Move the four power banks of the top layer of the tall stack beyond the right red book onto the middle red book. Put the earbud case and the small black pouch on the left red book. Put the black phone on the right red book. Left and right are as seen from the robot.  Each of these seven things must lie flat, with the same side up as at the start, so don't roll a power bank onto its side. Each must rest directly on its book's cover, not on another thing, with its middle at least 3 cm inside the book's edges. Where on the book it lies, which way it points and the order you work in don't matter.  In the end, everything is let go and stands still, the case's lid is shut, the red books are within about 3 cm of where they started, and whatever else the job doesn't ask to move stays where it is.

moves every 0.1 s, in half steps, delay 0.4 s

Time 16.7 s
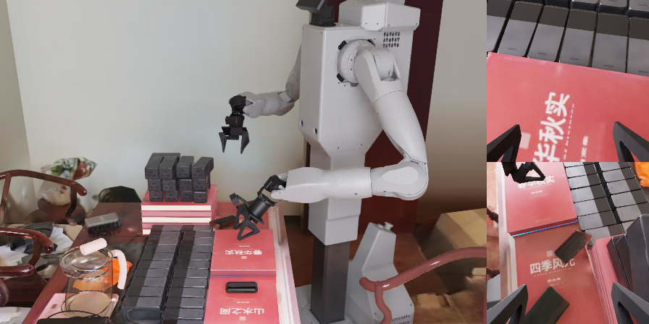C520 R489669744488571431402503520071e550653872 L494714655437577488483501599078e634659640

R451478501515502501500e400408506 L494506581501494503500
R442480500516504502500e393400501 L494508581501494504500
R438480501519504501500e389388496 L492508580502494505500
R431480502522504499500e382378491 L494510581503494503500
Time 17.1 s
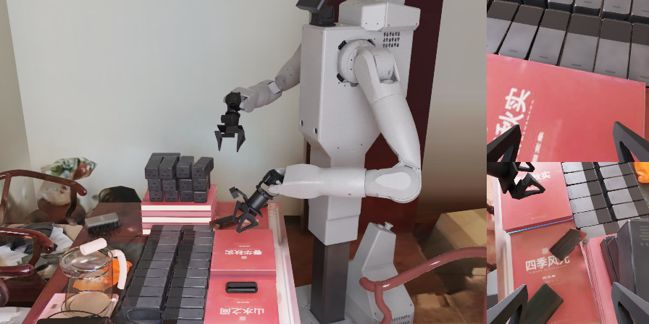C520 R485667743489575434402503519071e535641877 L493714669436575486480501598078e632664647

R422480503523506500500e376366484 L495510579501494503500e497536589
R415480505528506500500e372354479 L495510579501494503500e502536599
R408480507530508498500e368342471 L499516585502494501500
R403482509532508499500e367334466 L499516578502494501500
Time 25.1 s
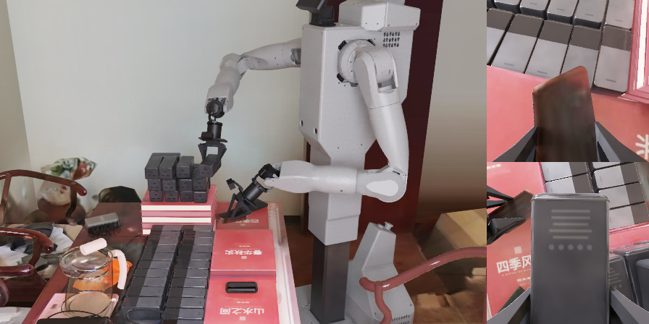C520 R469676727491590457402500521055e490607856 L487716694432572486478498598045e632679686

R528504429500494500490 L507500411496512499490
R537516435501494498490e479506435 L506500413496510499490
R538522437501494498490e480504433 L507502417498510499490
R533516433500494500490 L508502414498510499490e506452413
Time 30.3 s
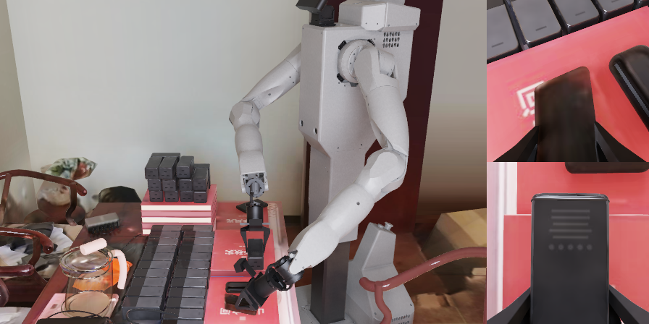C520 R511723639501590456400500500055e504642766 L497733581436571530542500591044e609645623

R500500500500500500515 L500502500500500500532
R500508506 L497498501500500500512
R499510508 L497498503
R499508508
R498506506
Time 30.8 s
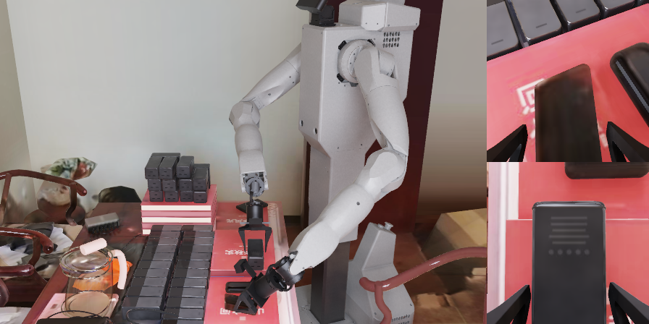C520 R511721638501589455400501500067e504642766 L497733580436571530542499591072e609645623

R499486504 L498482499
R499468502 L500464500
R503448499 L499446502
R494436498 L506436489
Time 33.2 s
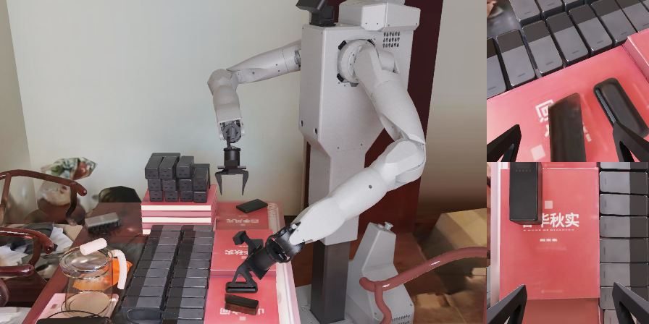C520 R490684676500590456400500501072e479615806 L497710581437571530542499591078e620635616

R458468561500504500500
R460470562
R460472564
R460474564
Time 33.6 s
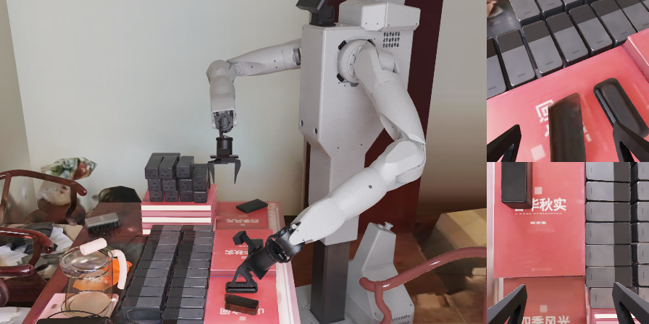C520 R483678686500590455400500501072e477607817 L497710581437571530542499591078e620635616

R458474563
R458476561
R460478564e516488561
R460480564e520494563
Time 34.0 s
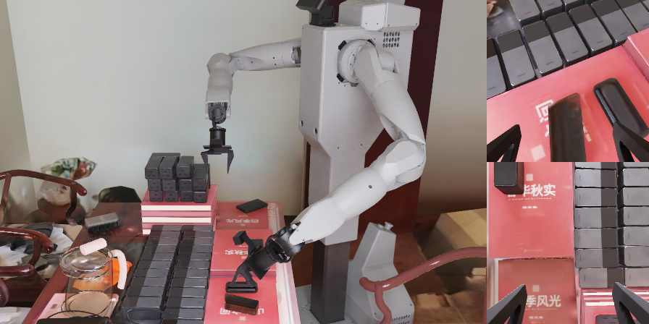C520 R476672698500590456400501502072e478602828 L497710581437571530542499591078e620635616

R459482566
R464492570
R465490568502504501500
R461486567e526498556
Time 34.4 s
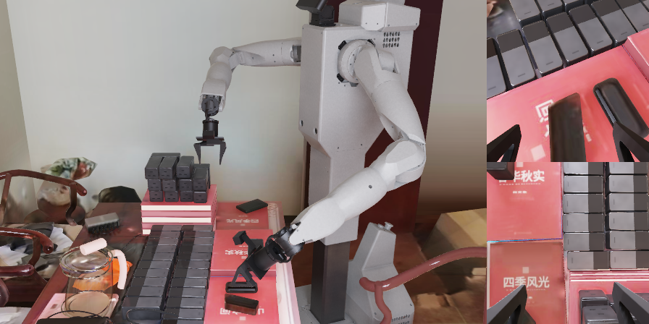C520 R468667709499589455400500501072e479597839 L497710581437571530542499591078e620635616

R458480563e529502555
R461488567
R467502573
R465496568
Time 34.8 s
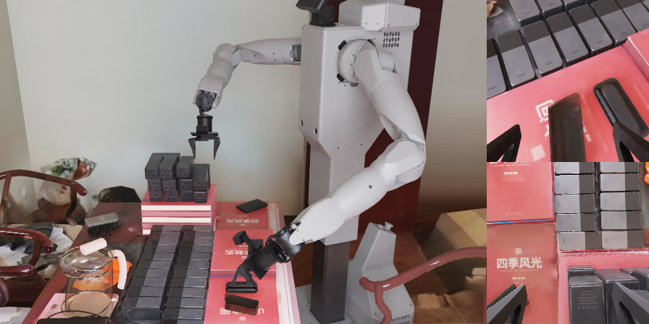C520 R462667722499590456400501502072e483594850 L497710581437571530542499591078e620635616

R470490542e521508531
R469486533e520512527
R476496536
R490520545
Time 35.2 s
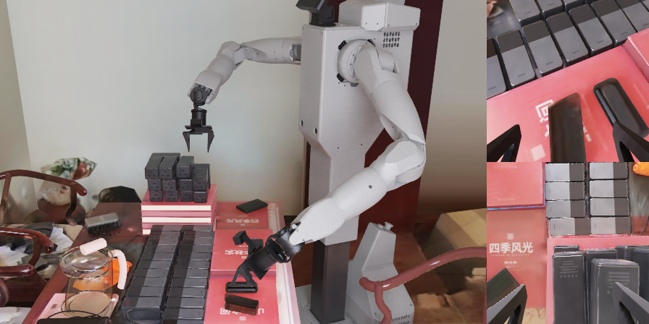C520 R456665734500590457400501502072e488593859 L497710581437571530542499591078e620635616

R489510530
R480506518
R486512510e509520505
R488516509e508522503
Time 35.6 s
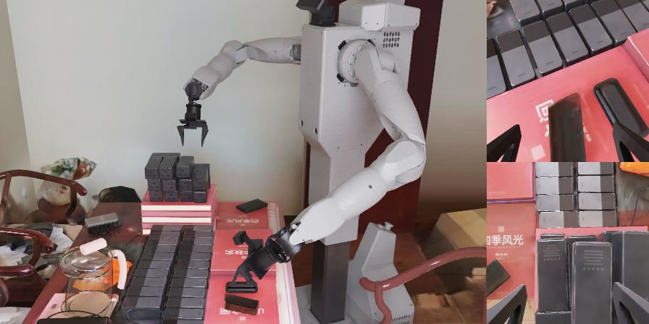C520 R450662740498590456400499502072e491593863 L497710581437571530542499591078e620635616

R497522509
R502530513
R495518509
R491512507
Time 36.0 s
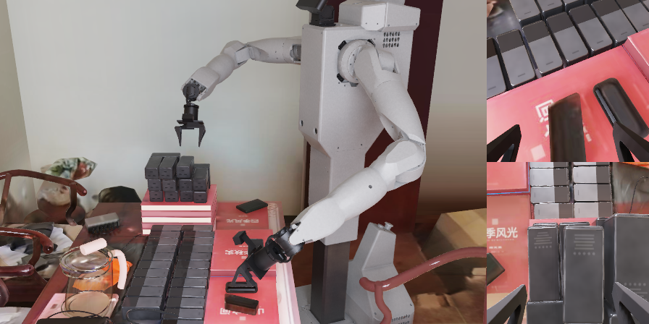C520 R446662744497589455400498503072e493594866 L497710581437571530542499591078e620635616

R493510506
R495506502
R499504502
Re504510501
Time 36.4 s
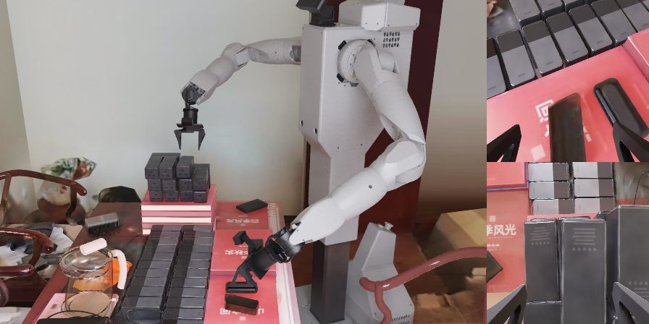C520 R446667746498590456400499504072e493596866 L497710581437571530542499591078e620635616

hold
R502506501
R503506503
hold
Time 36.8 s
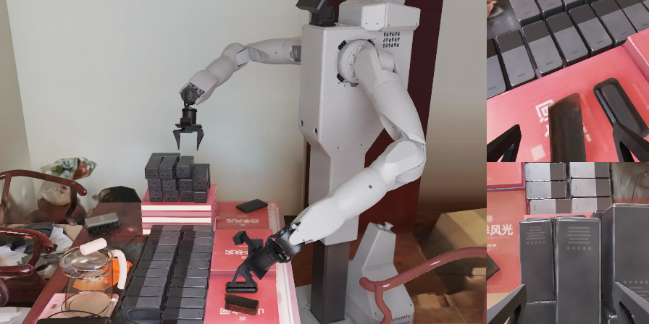C520 R445667747497590456400499504072e493596866 L497710581437571530542499591078e620635616

hold
hold
hold
hold
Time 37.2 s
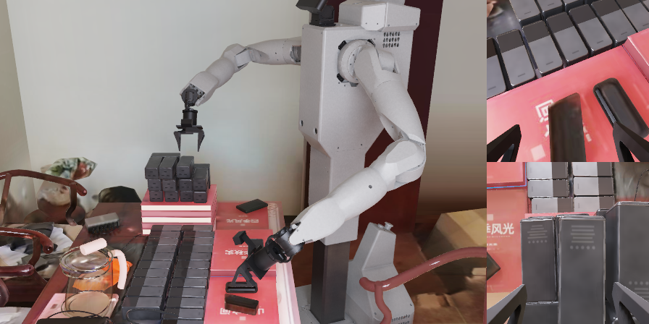C520 R445668747498590456400499503072e494597866 L497710581437571530542499591078e620635616

hold
R494524500
R485546501
R487552502
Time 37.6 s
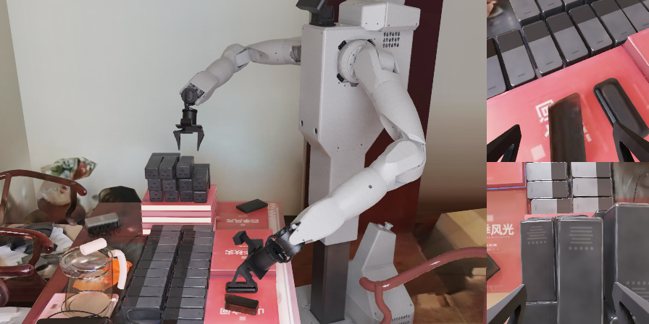C520 R445668747498590456400499503072e494597866 L497710581437571530542499591078e620635616

R499544497
R501532496
R499528496e506524496
R499532497e508528496
R509540499
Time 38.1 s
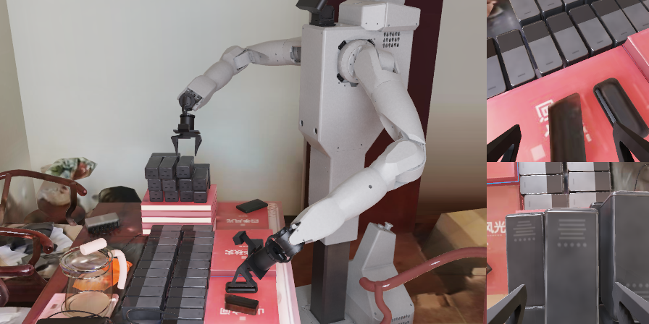C520 R443675748498590456400500504072e493600865 L497710581437571530542499591078e620635616

R513540500
R507526498
R501510496497500501460
R499502497497500501460
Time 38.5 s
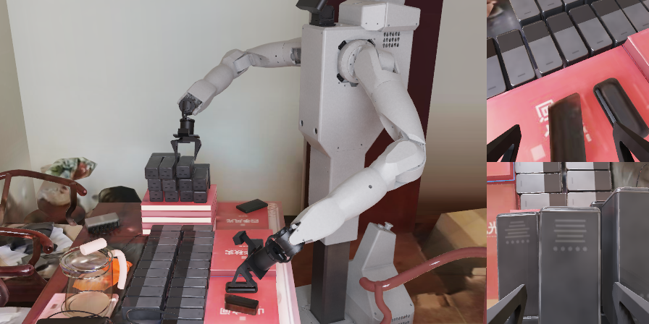C520 R442678747497590456400498504072e494603864 L497710581437571530542499591078e620635616

R503502497499500497460
R505502498499500497460
R507502498499500497460
R508502496499500497460
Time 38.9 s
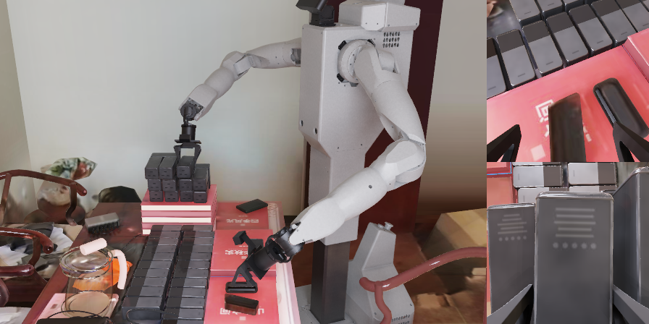C520 R443684747496590456400498505058e494605863 L497710581437571530542499591078e620635616

R505484498
R503466497
R503446497
R499434496
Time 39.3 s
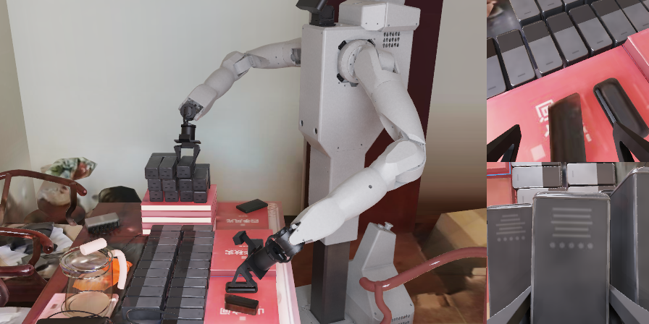C520 R442684747496590456400498505055e494606863 L497710581437571530542499591078e620635616

R484442496498500506490
R477460494497500508490
R483478494498500506490
R489486496
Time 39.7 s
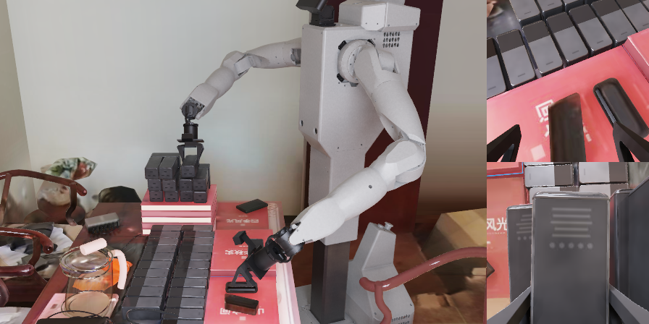C520 R447683747501590457400503504055e494605864 L497710581437571530542499591078e620635616

R489486496
R489484496
R489486496
R491488497
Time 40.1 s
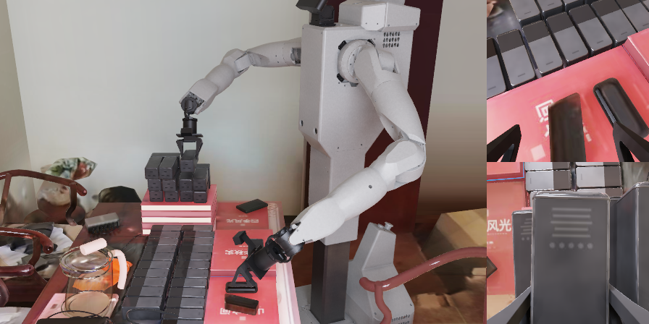C520 R446677747500590457400502504055e494603865 L497710581437571530542499591078e620635616

R495492496
hold
hold
hold
R511502474
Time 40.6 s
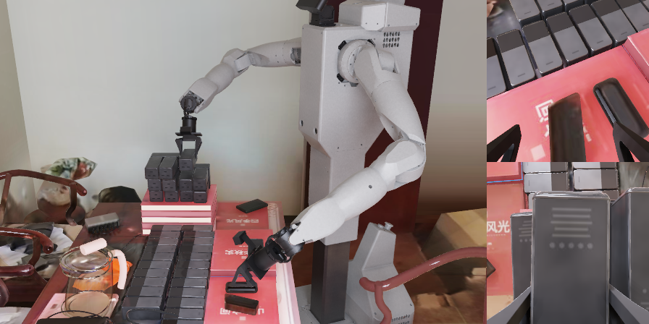C520 R445676747499590457400501504055e494603865 L497710581437571530542499591078e620635616

R521502448
R532504431
R544504416
R544508420
R537510428
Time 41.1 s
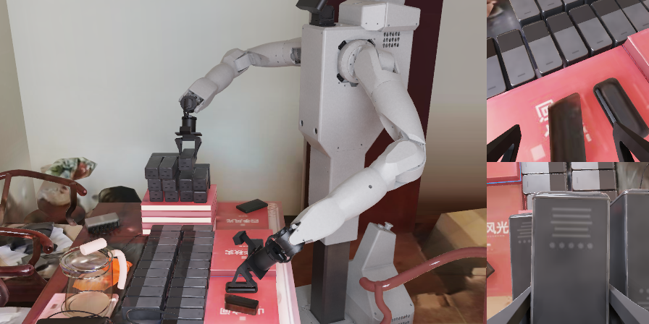C520 R444676746497590457400500505055e493603863 L497710581437571530542499591078e620635616

R534508431500498500490e477508451
R536508430e476504449
R533504427
R527498425
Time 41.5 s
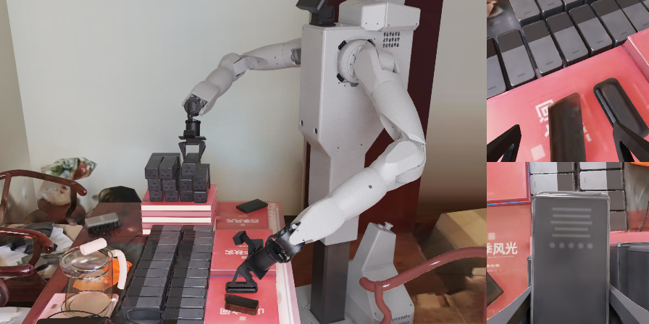C520 R450676732498590456400500505055e489607855 L497710581437571530542499591078e620635616

R529504426500496500490
R536514430e480506439
R537520433e480504437
R532514429
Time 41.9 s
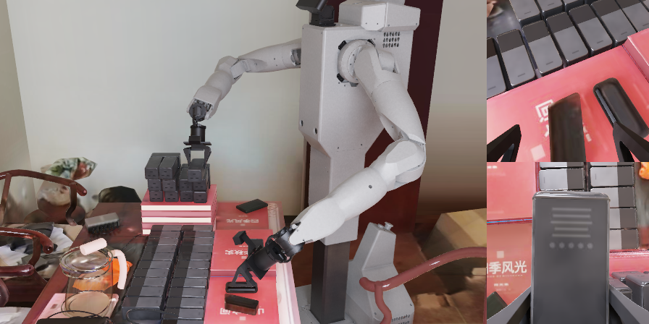C520 R456677720498590456400500504055e486609847 L497710581437571530542499591078e620635616

R525510426
R529518427
R537532435e490510435
R540536436e491506433
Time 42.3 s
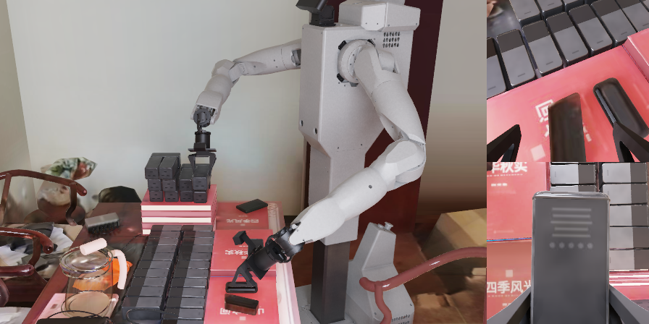C520 R462680708500590457400501503055e482611836 L497710581437571530542499591078e620635616

R534526431501496498490
R525518426
R526524429
R533534433
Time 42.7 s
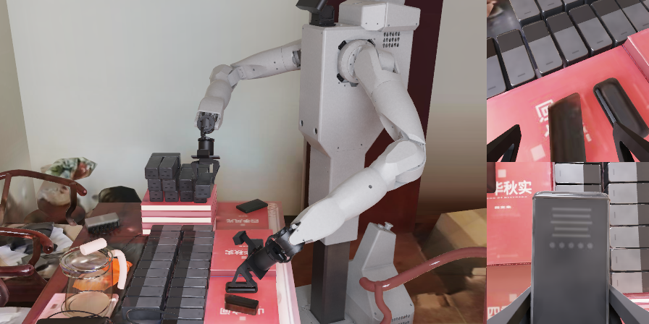C520 R465682694498590456400500504055e481614824 L497710581437571530542499591078e620635616

R539538435
R537534433500496500490e506512430
R535532432e506508430
R532526431
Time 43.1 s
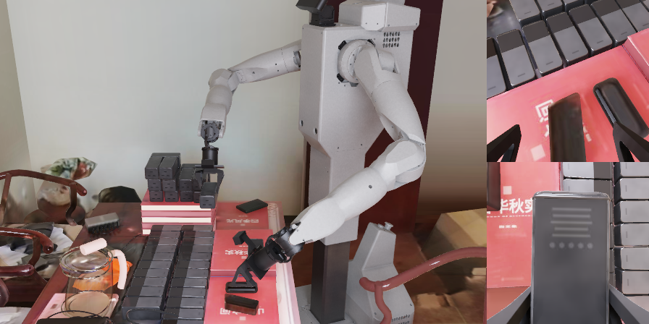C520 R470688680499590456400500503055e480617810 L497710581437571530542499591078e620635616

R529522427
R532528429
R539534433
R539534433
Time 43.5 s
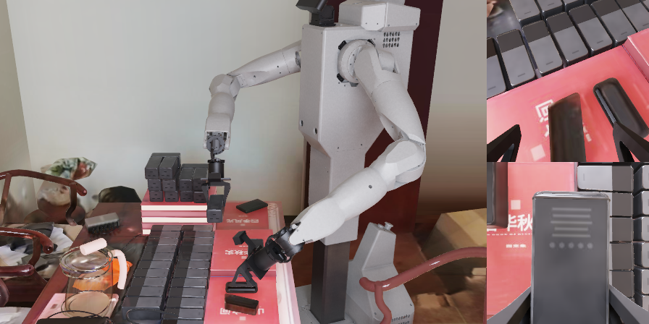C520 R476695670500590457400501501055e482621799 L497710581437571530542499591078e620635616

R537534435
R535534434500496500490
R535542438
R531548443
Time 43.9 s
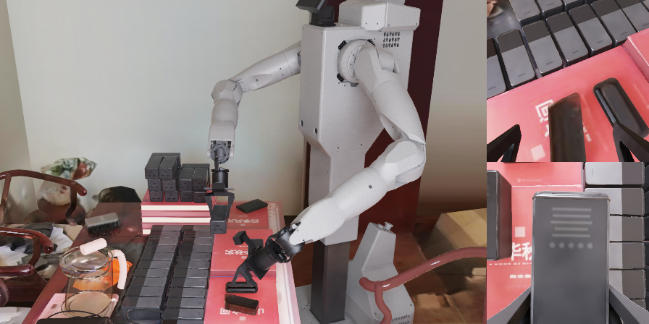C520 R481699656500590457400500502055e486624785 L497710581437571530542499591078e620635616

R526534465
R521538478
R515542482
R502548488e532536482
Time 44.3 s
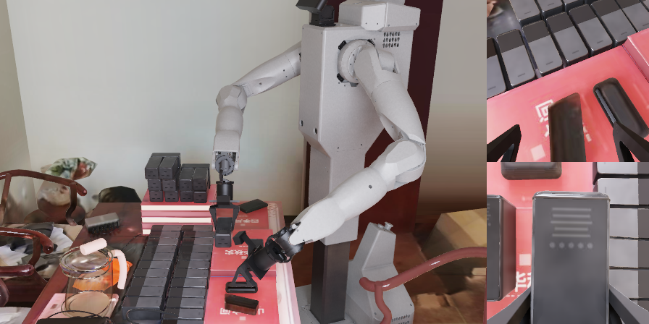C520 R485706644499590456400499501055e491627773 L497710581437571530542499591078e620635616

R511532493e527534491
R518528496
R520528499
R510524495
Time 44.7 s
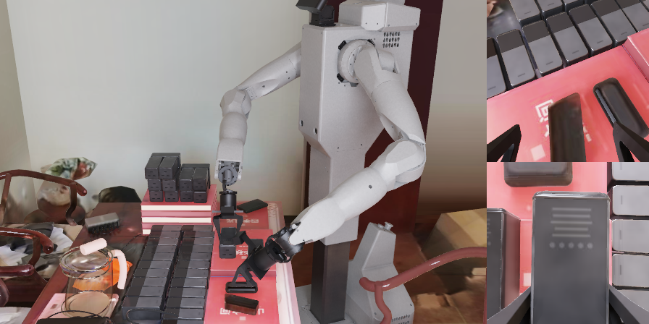C520 R487713640499590456400499500055e495630767 L497710581437571530542499591078e620635616

R508520496
R508520496e518522496
R510516497e518522498
R513520498
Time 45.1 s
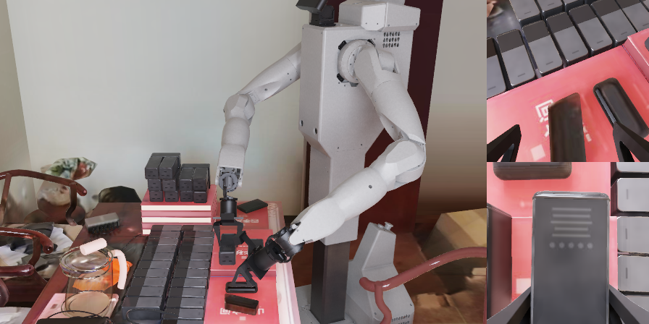C520 R488718639500590457400500501055e498634766 L497710581437571530542499591078e620635616

R515522501
R511516498
R510508497
R511504498
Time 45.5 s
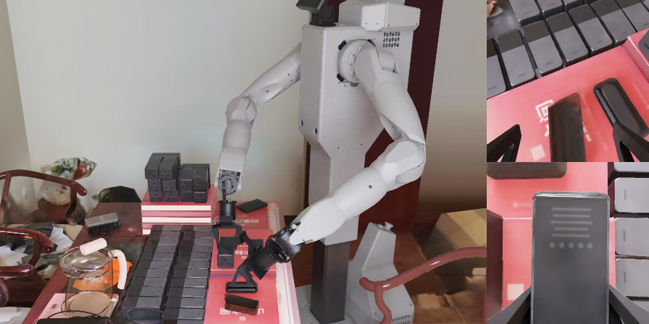C520 R487721639499590456400499501055e501637765 L497710581437571530542499591078e620635616

R511506498
R511506498
R511504500
R508504501
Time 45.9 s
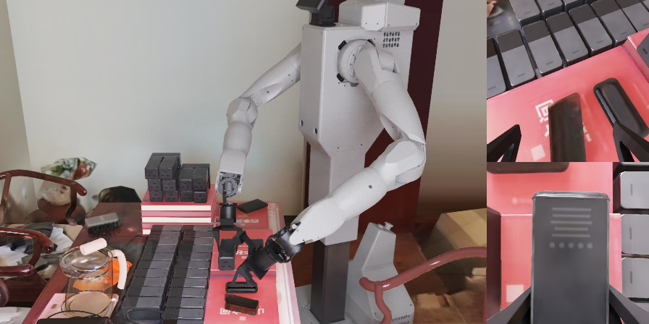C520 R487723639499590456400499501055e502638764 L497710581437571530542499591078e620635616

R506504500
R506504502
R506504502
R504502501
hold
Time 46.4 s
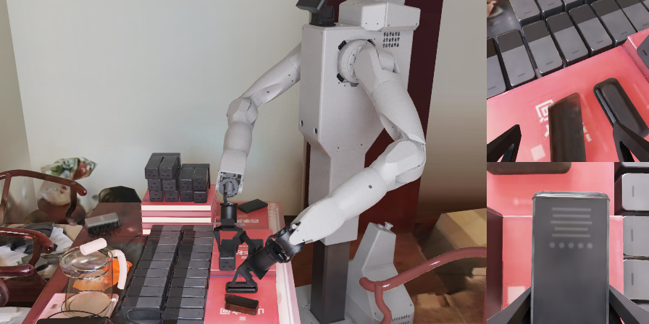C520 R488723639499590456400499500055e502638764 L497710581437571530542499591078e620635616

R503500499501500498515
R502500501501500498515
R502500501501500498514
R492502504
R490502505
R492504504
R494504504
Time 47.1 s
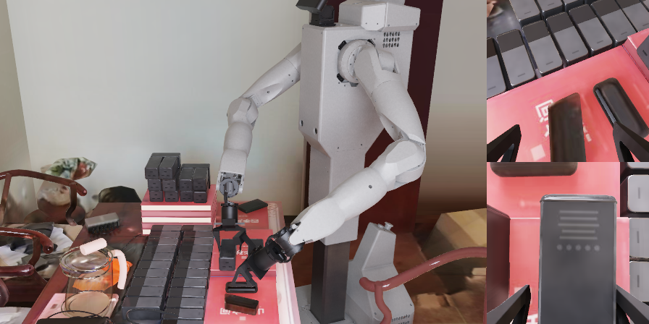C520 R489722638501590456400501500066e502638764 L497710581437571530542499591078e620635616

R495484502
R497466503
R500446500
R499434497
R491424507
R484418520
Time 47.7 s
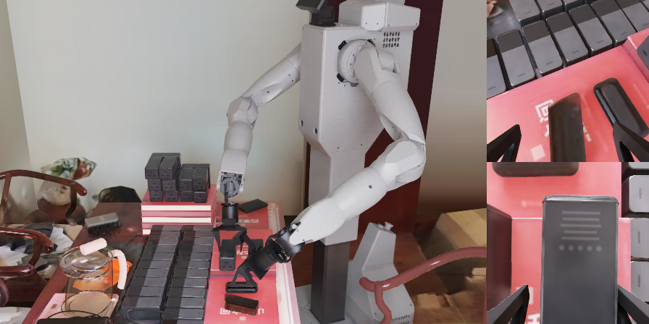C520 R489721638500590456400500500068e502637764 L497710581437571530542499591078e620635616

R470434542
R456452556
R454468566
R454474568
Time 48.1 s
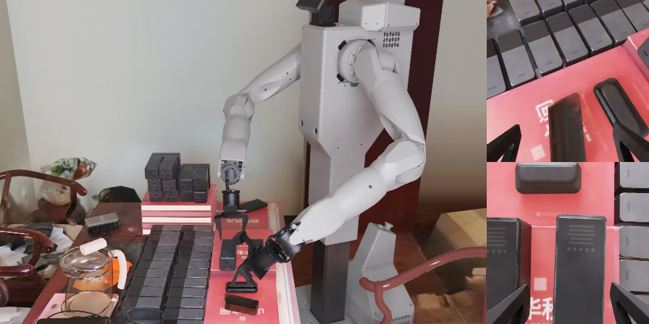C520 R491708638502590456400502499068e497634768 L497710581437571530542499591078e620635616

R459472566e458458563
R460468562e458452561
R455458560
R448452555497504503500
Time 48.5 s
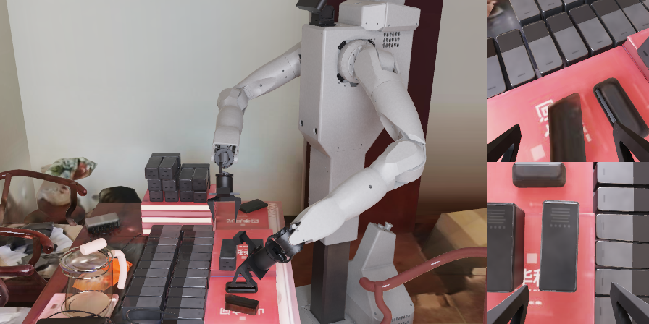C520 R484698647501590456400500499068e490629778 L497710581437571530542499591078e620635616

R456464561
R462470563e474456561
R464470563e474450559
R461468565
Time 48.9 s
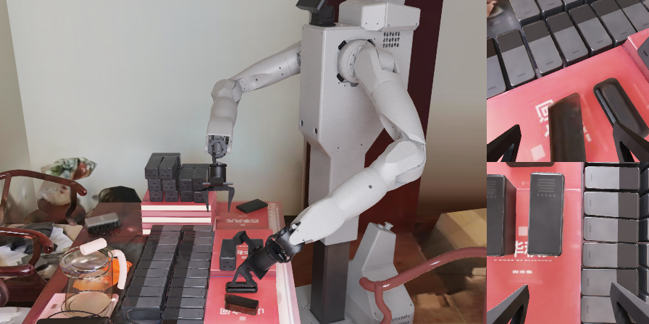C520 R477692659501590456400500499068e484623789 L497710581437571530542499591078e620635616

R452454557
R453458557
R458464561
R460466562
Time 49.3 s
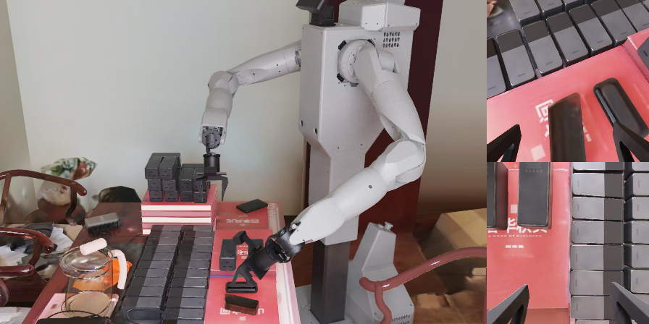C520 R473689670501590457400501500068e480617799 L497710581437571530542499591078e620635616

R460468562
R460468562
R460468562499502502500
R460468564
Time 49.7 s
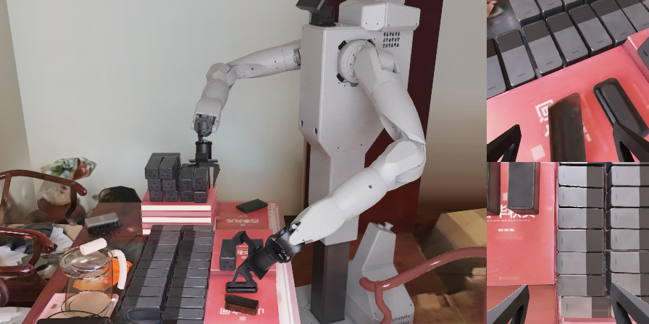C520 R464680682501590456400501500068e477610811 L497710581437571530542499591078e620635616

R459472566
R461474567
R461476567
R461476567500504500500
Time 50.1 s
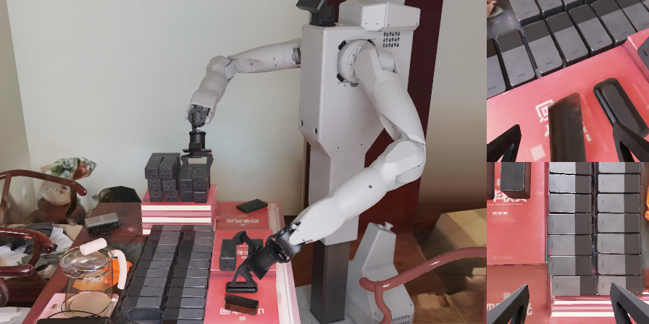C520 R458674693500590456400501501068e477604822 L497710581437571530542499591078e620635616

R459478566e514492554
R461480567e517496553
R461484567
R466494571
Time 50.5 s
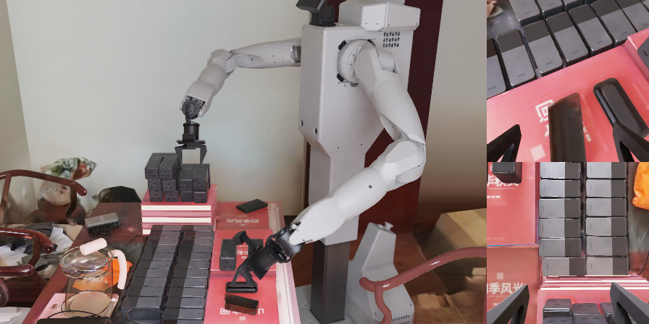C520 R451670705500590456400501501068e478599832 L497710581437571530542499591078e620635616

R464492570
R462488569e521500548
R458480568e523504549
R458486568
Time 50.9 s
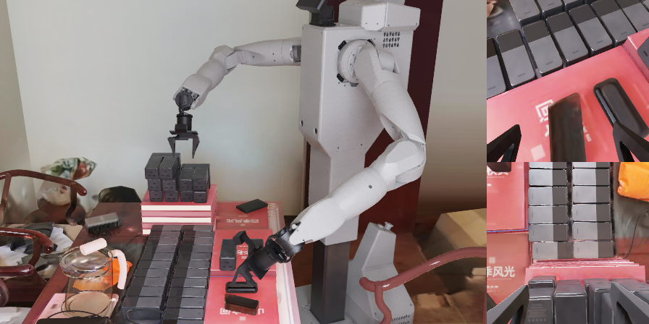C520 R443665717499589455400500502068e480596842 L497710581437571530542499591078e620635616

R478506549
R478504543
R479498539
R478496537e513510522
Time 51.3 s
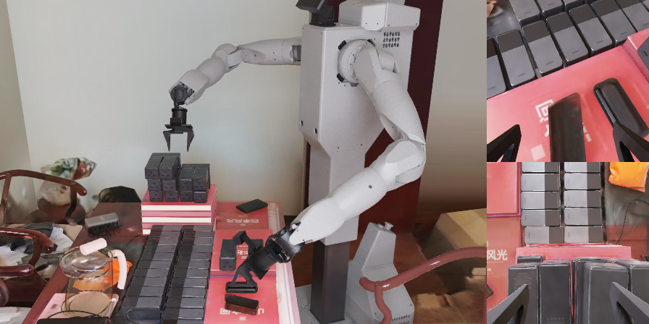C520 R437662728499589455400499501068e483595849 L497710581437571530542499591078e620635616

R482498525e512516515
R482508521
R494530517
R495532515
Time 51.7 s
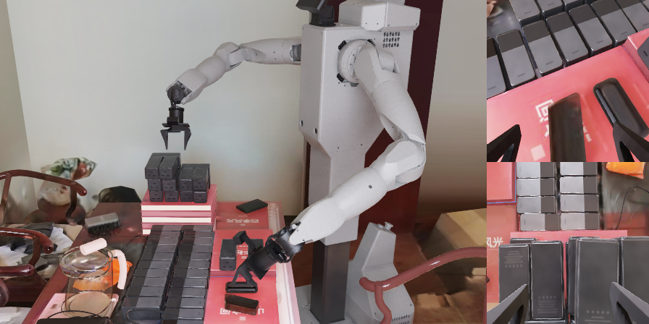C520 R434664737500590456400501502068e486594854 L497710581437571530542499591078e620635616

R492520510
R493512508
R493512508
R493512508e506516502
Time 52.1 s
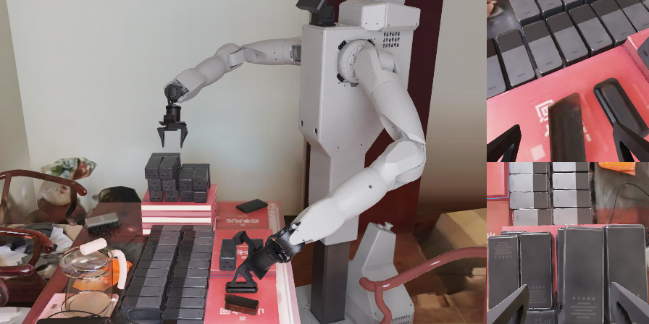C520 R430664742498589455400499502068e487596856 L497710581437571530542499591078e620635616

R493512508e506518502
R500516506
R502514505
R501506503
